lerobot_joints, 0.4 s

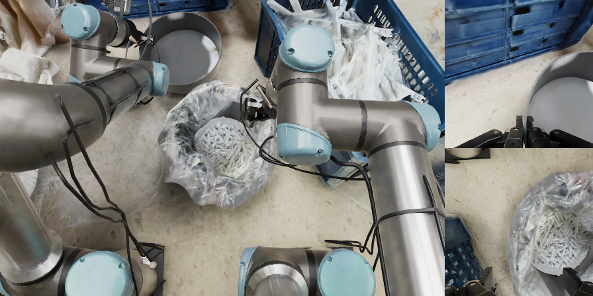R joints 87 -114 125 -103 -87 2, 325 -112 219, 3 5 -100, 9 99 5, 88. L joints 81 -64 115 -170 -100 -175, 657 218 75, 45 -26 -86, -32 -94 11, 6. Camera 14 -4 978, 32 0 -95, -1 -100 -1
{"right_j1.pos": 86.6, "right_j2.pos": -113.8, "right_j3.pos": 125.4, "right_j4.pos": -102.8, "right_j5.pos": -87.1, "right_j6.pos": 1.8, "right_grip.pos": 100, "left_j1.pos": 80.7, "left_j2.pos": -64.4, "left_j3.pos": 114.7, "left_j4.pos": -170.0, "left_j5.pos": -100.3, "left_j6.pos": -174.9, "left_grip.pos": 7}

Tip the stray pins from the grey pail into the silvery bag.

{"right_j1.pos": 86.8, "right_j2.pos": -113.2, "right_j3.pos": 125.8, "right_j4.pos": -103.3, "right_j5.pos": -87.2, "right_j6.pos": 2.0, "right_grip.pos": 100, "left_j1.pos": 81.4, "left_j2.pos": -62.8, "left_j3.pos": 113.8, "left_j4.pos": -170.2, "left_j5.pos": -101.6, "left_j6.pos": -172.5, "left_grip.pos": 0}
